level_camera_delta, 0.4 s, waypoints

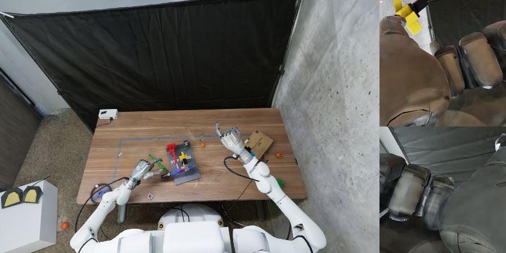R 178 963 648, 6 15 99, 65 74 -15, 78, tips -53 -123 233, -50 -215 234, -13 -144 130, 6 -146 130, 25 -150 123. L -192 1210 537, 79 47 40, 0 -65 76, 45, tips -40 136 237, -39 189 236, -12 143 138, 9 144 134, 28 149 125. Camera 1391, -1 83 56, 100 2 0

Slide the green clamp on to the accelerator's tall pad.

R599612443473549500503t500500500i500501500 L499501500500499500502t500500500i500499500r500500500l500500500
